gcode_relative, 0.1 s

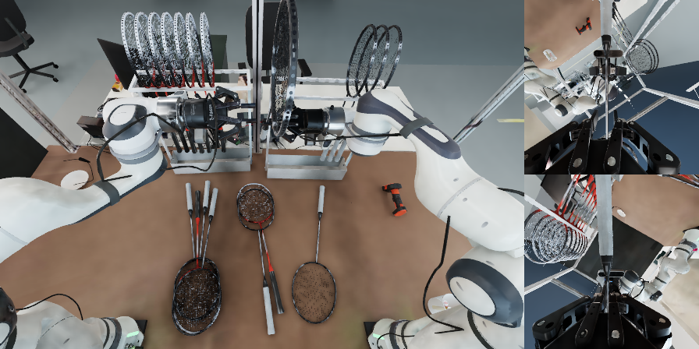R 537 -16 644, -6 100 0, -82 -5 -57, 8. L 481 28 722, 6 -100 1, 83 5 55, 35. Camera 6 8 1116, 58 -2 -81, 1 -100 3

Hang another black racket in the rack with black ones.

T1 G91 G1 X0.1 Y-0.3 Z0.1 A0.0 B0.0 C0.0 S0.0
T2 G91 G1 X-0.3 Y-0.5 Z-0.1 A0.0 B0.0 C0.0 S34.3
